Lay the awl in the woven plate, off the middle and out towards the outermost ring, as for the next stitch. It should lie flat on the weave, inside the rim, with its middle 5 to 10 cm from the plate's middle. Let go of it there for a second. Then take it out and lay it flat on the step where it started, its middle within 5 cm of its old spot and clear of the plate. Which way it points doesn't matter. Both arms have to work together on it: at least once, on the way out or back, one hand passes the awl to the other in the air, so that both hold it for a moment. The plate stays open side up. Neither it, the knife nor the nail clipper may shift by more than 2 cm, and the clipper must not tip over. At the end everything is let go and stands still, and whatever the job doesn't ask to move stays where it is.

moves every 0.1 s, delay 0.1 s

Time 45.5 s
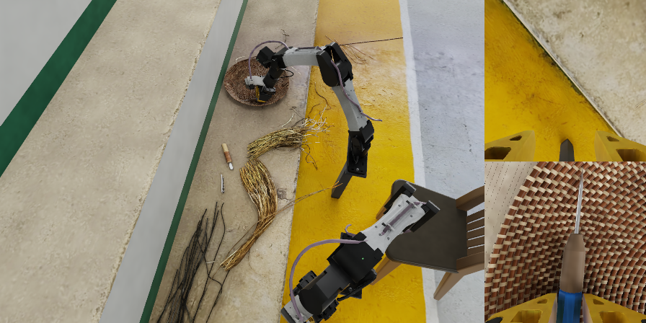C559 R517786508458590486482507598014 L536732281468591474436499577035

R502502499500499499488
R502502499500499499488
R501502499500499499488
R501502499
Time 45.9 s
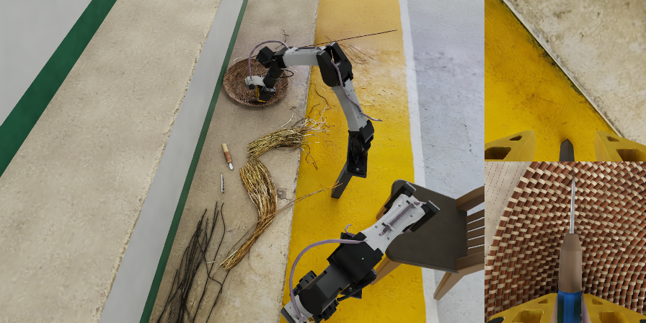C559 R517786508458590486482507598013 L536732281468591474436499577035

R501502499
R501502500
hold
hold
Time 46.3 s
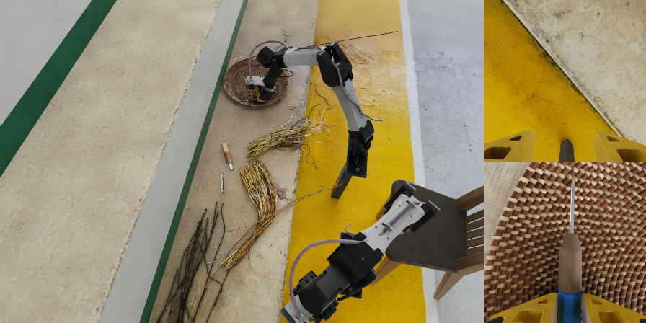C559 R517786508458590486481507598013 L536732281468591474436499577035

hold
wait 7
R500502507502501495514
R500502512504502492508
R499502515506502491505
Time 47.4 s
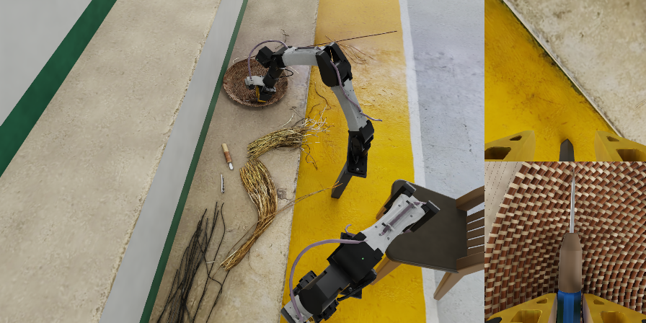C559 R519788508464592484481509598023 L536732281468591474436499577035

R496496514506502495500
R497497515506502495500
R497497516507502494500
R497497517508502493500
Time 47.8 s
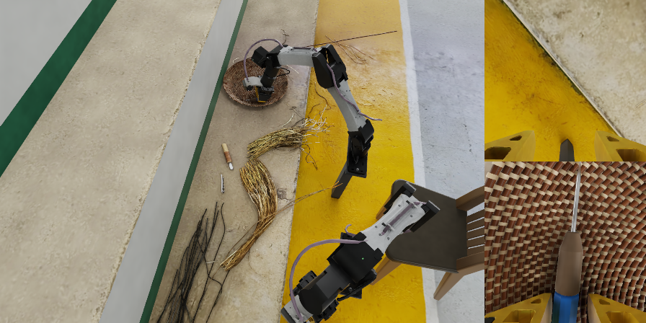C559 R518788510472595488481507598021 L536732281468591474436499577035

R497497516507502493500
R498499514506502496500
R498501512505503499500
R499501510503503501500
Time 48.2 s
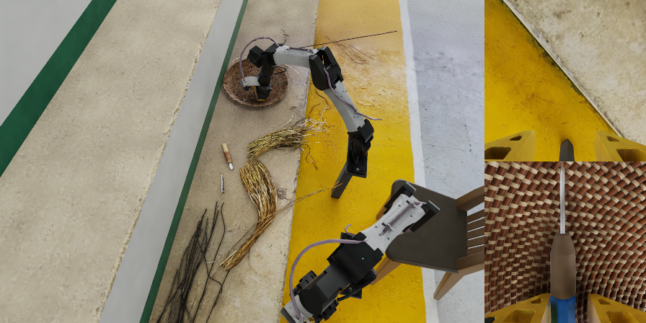C559 R517788512479597491481505598021 L536732281468591474436499577035

R499501509503503501500
R499501509503503501500
R500501509502503501500
R500501508502503501500
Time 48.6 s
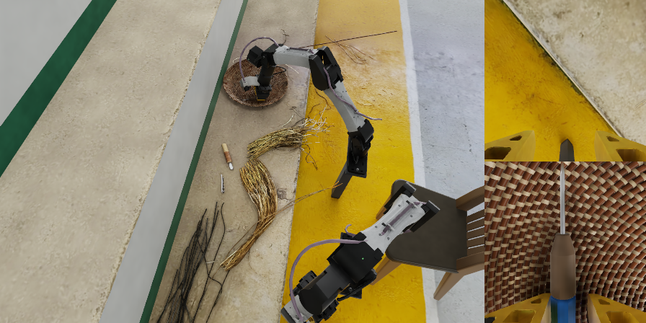C559 R517788513478597492481504598021 L536732281468591474436499577035

R500501508502503501500
R500501506
R501501502
hold
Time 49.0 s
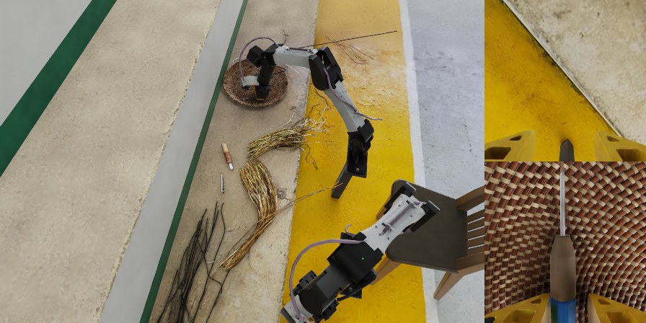C559 R517788514478597494481502598021 L536732281468591474436499577035

hold
hold
hold
hold
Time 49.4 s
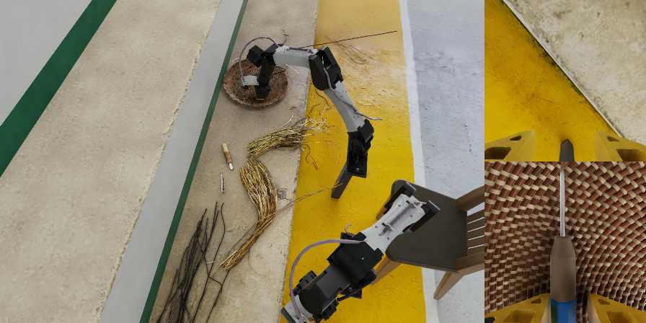C559 R516788514477597494482502598021 L536732281468591474436499577035

R501500499499500500480
R501500499499500500480
R502501499499500499488
R502501499499500499488
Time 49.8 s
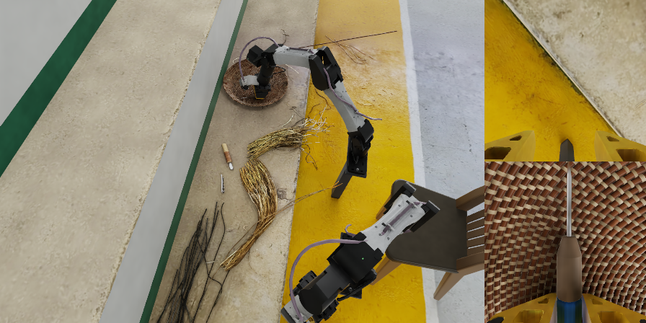C559 R516788514477597495483501598013 L536732281468591474436499577035

R502501499499500499488
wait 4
R501480496
R500461492500499500490
R495444481502498503490
R486428474505497507490
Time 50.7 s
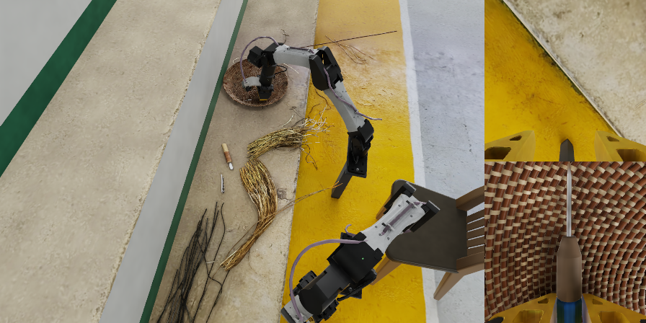C559 R522787510486598488484509598014 L536732281468591474436499577035

R483431480506497510490
R479425474507496512490
R482427468507497512490
R485432461505497511490
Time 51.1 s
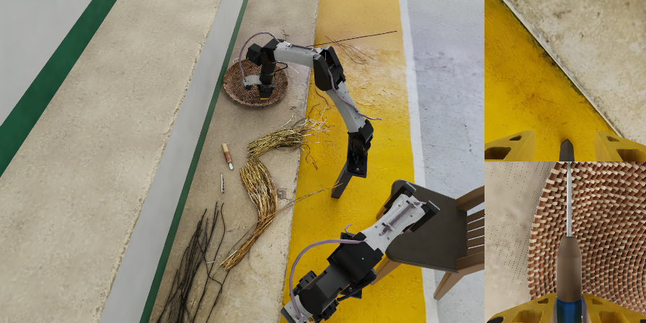C559 R520774500487598488481509598014 L536732281468591474436499577035

R486436457505497510490
R490445456504497509490
R492453456503498508490
R494457455503498508490
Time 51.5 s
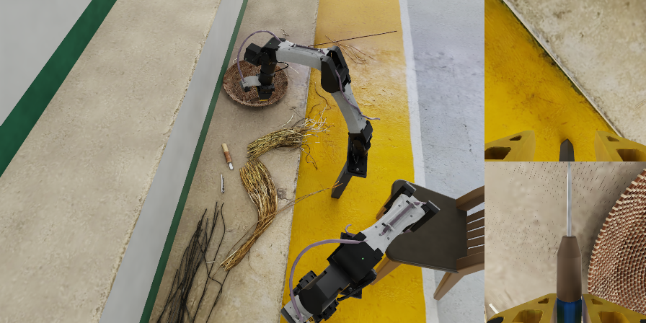C559 R519766488487598488478509597014 L536732281468591474436499577035

R494459454503498509490
R494460454503499509490
R492462454504499510490
R492465454503499510490
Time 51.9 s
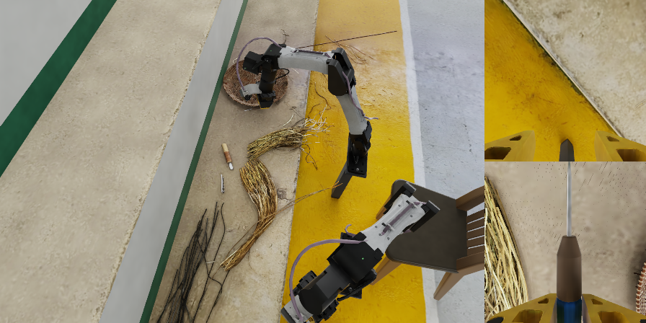C559 R519763472488599487475509596014 L536732281468591474436499577035

R494468453503499510490
R494470453502499510490
R495471453502499510490
R494471453502499510490
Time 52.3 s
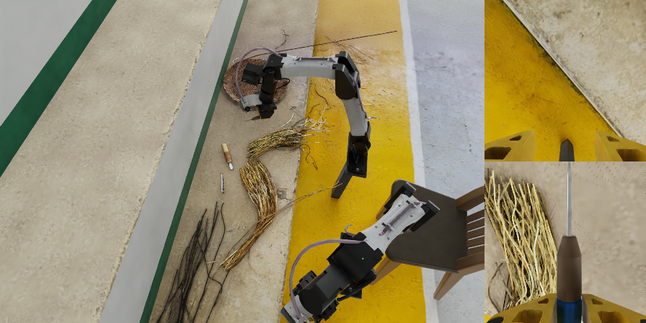C559 R519762459489599487473509596014 L536732281468591474436499577035

R495472454501499510490
R495472453501499510490
R495472453501499510490
R495472453500499510490
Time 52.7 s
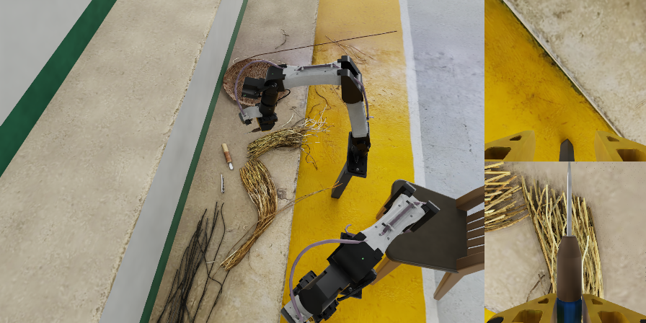C559 R519762442490599488470509595014 L536732281468591474436499577035

R495473453500500510490
R495473453499500510490
R496473452499500510490
R496473452499500511490
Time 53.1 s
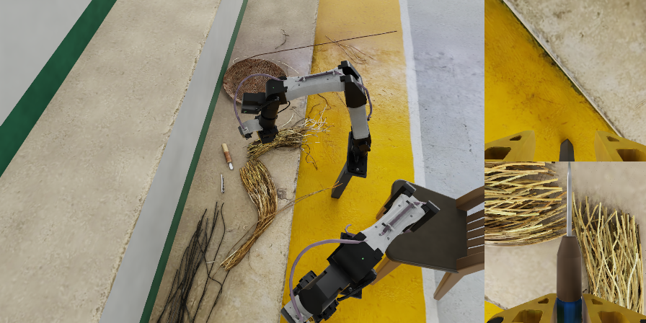C559 R519763428490599488468508594014 L536732281468591474436499577035

R496473452499500511490
R496473452498499510490
R496473452498499510490
R494473452497500510490
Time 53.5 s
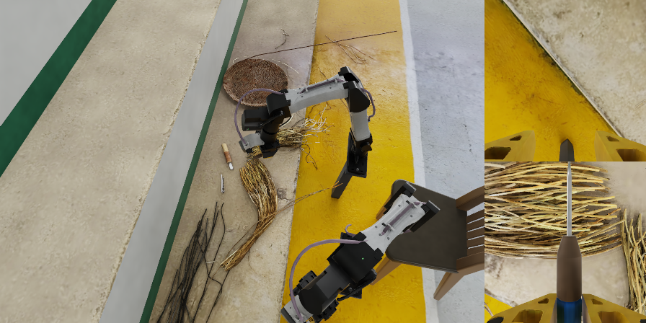C559 R520763415491599488466508594014 L536732281468591474436499577035

R491474451497500510490
R489475450496500510490
R490479450496499509490
R492480450496499508490
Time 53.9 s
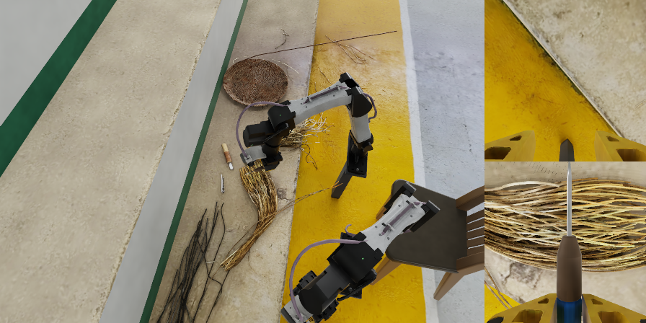C559 R520762399489599487463508593014 L536732281468591474436499577035

R492479449496499508490
R492478448496499508490
R494479448496499507490
R494479449496499507490
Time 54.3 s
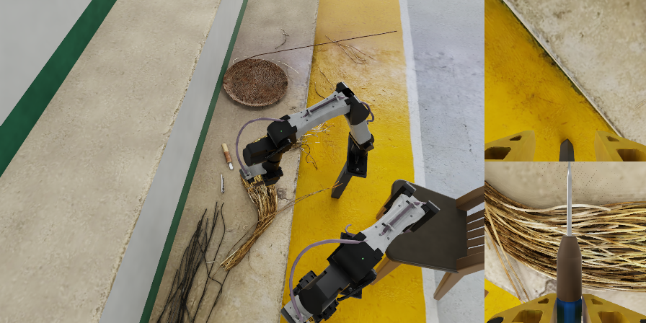C559 R519762384489599487461508592014 L536732281468591474436499577035

R495479449496499507490
R495478448495499508490
R495478448495499508490
R495478448495499507490
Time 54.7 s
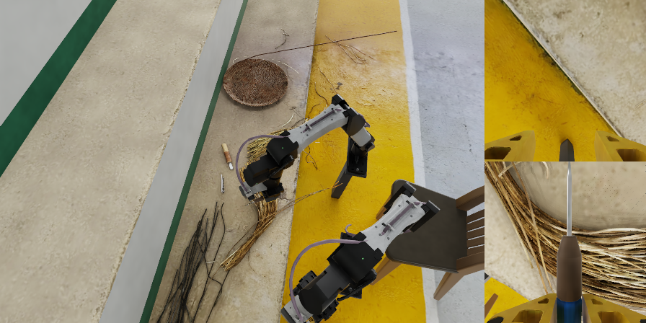C559 R519763371489598486459508591014 L536732281468591474436499577035

R495479448495499507490
R496482447494499507490
R497484447494499507490
R497488448494499507490
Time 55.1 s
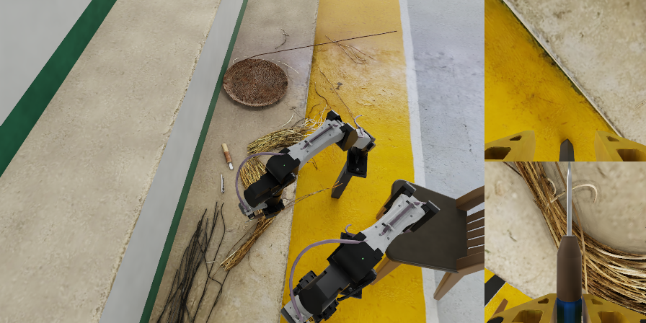C559 R519765355489598486458508590014 L536732281468591474436499577035

R496491449493499507490
R496498453493498508490
R496502456492498508490
R496507462493498507490
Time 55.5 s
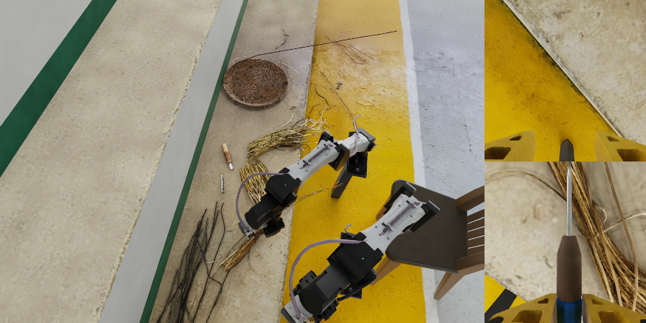C559 R518773343488598484456509589014 L536732281468591474436499577035

R495509466493498507490
R495510473494498506490
R497508480495498504490
R500508485497498503490
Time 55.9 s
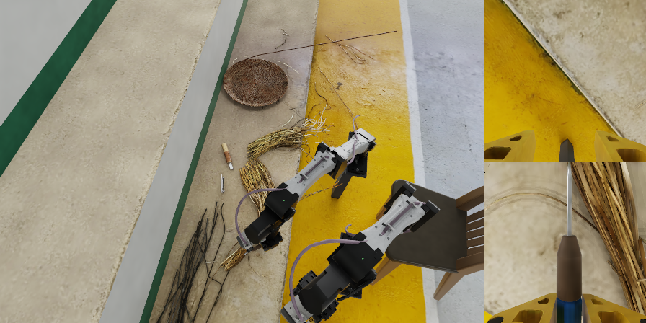C559 R516781337486597482455510589014 L536732281468591474436499577035

R501502487497498503490
R501499487497498503490
R501496486496498503490
R500496485496498504490
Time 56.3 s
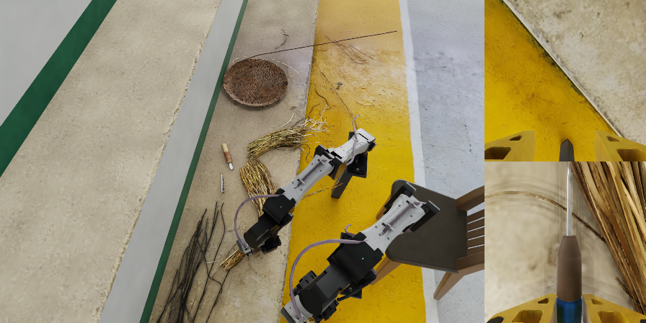C559 R516788337487598483455510589014 L536732281468591474436499577035

R501496486496498503490
R501495487496498503490
R501494486496498503490
R502495487497498503490
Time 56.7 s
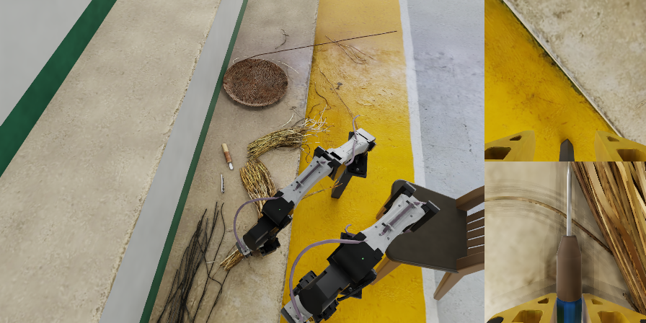C559 R516789337487598482455510589014 L536732281468591474436499577035

R502498488497498502490
R502498488497498502490
R503498488497498502490
R503498488497498502490
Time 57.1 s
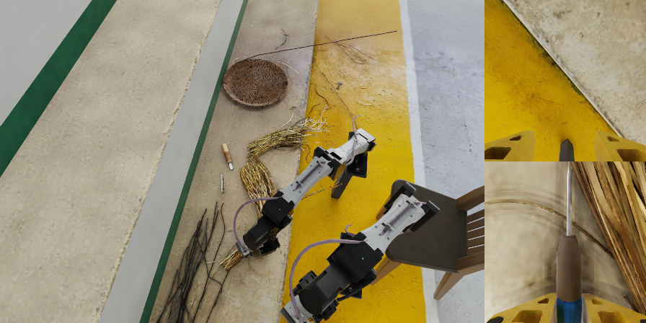C559 R515789336486597482455510589014 L536732281468591474436499577035

R504498489498498502490
R505498490498498501490
R505498490498498501490
R505498490498498501490
R505498490498498501490
R505498490498498501490
R505498490498498501490
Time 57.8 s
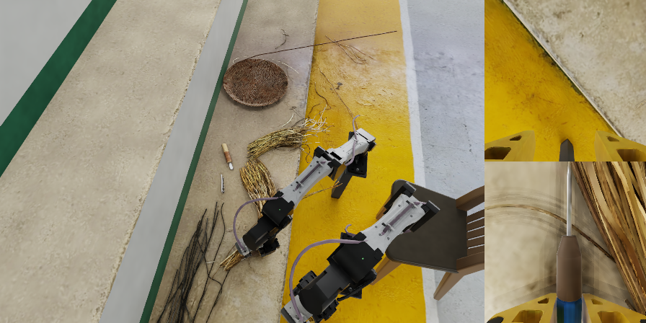C559 R515789336485597481455510589014 L536732281468591474436499577035

R505498491
R505498491
R505498491
R505498491
R505497491499498501516
R505496491499498501516
R506480494498498501513
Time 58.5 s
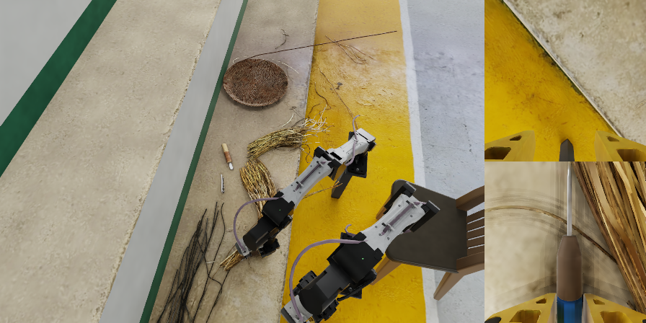C559 R516789335485597481454510588028 L536732281468591474436499577035

R504465499498499502500
R505447500496499503500
R502430497493499506500
R496430491490499509500
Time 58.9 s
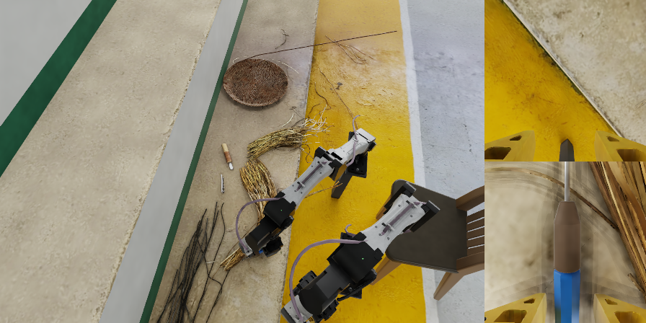C559 R520787339492599487455508589028 L536732281468591474436499577035

R493426487488499511500
R494428488488499511500
R495436489489499510500
R495442490490499509500
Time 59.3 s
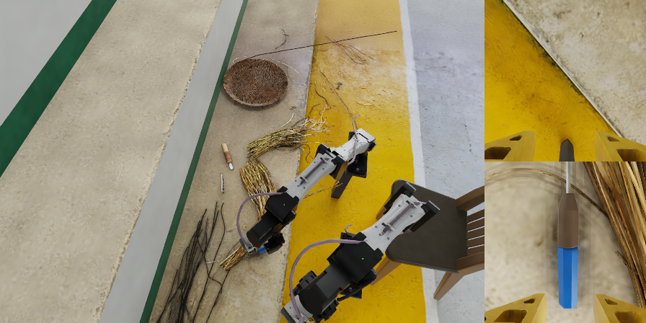C559 R519781338489598484455509589028 L536732281468591474436499577036

R496448490491499508500
R496452490491499508500
R495456489491499508500
R496459490492499507500
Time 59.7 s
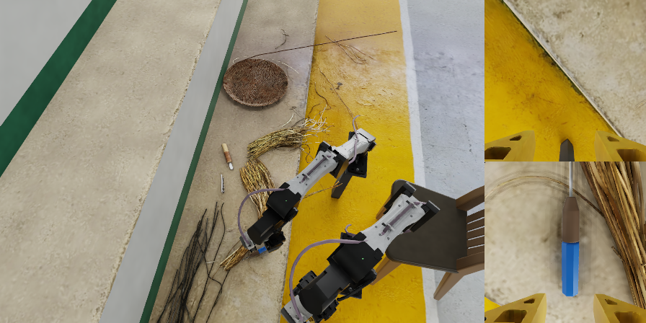C559 R519777338487598483455510589028 L536732281468591474436499577036

R498461492493499506500
R498467493494499505500
R500478495496499503500
R501490497
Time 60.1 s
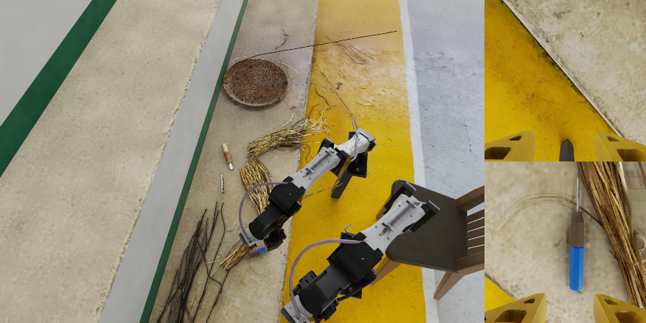C559 R517768336481596477454512588028 L536732281468591474436499577036

hold
R501505500
R500509500
R501510501
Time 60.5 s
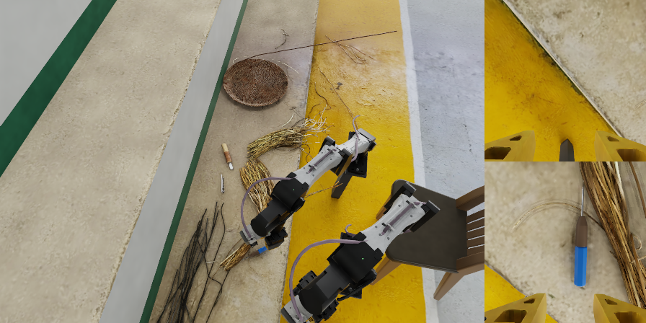C559 R518766336480595476453512588028 L536732281468591474436499577036

R500510501
R500511501
R500511500
R500511501
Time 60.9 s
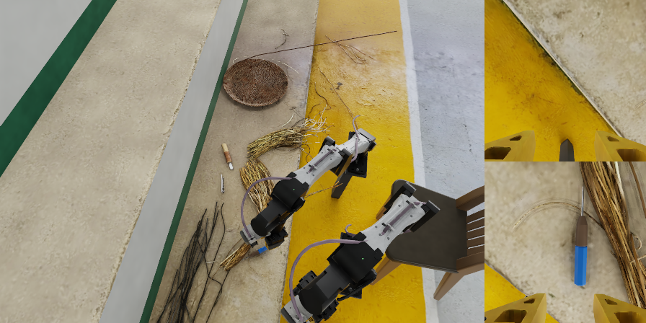C559 R518766336481595476453512588028 L536732281468591474436499577036

R500508501
R500503501
hold
hold
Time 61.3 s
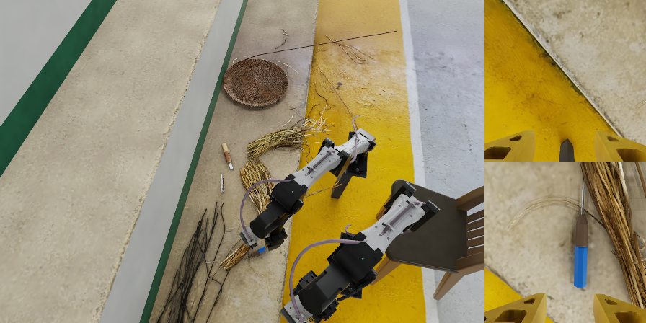C559 R518768336482596477453512588028 L536732281468591474436499577036

hold
hold
hold
hold
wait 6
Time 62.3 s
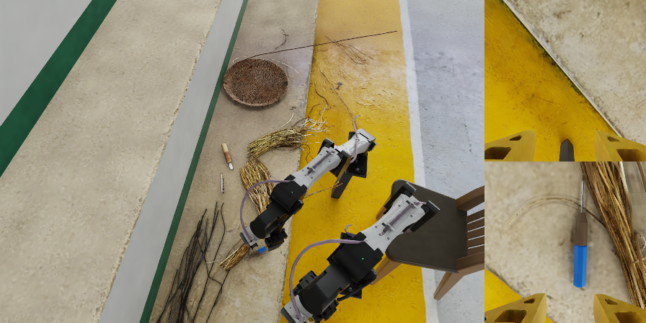C559 R518768336482596477453512588028 L536732281468591474436499577036

done
